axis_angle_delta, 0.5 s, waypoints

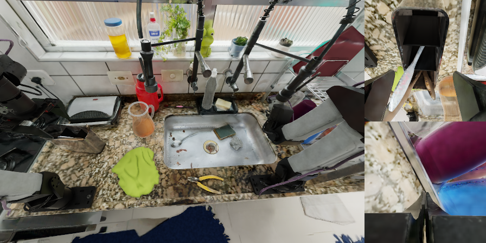R 266 -562 49, 55 -78 -30, -46 -59 66, 0. L 218 432 162, -1 3 -100, 99 -14 -1, 87. Camera -83 0 561, 60 -7 -79, -7 -100 3

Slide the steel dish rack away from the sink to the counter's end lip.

right position: -0.4 -1.9 -0.5; rotation: -0.08 0.98 0.19 1.6
left position: 0.0 0.0 0.1; rotation: -0.56 -0.26 -0.79 0.4
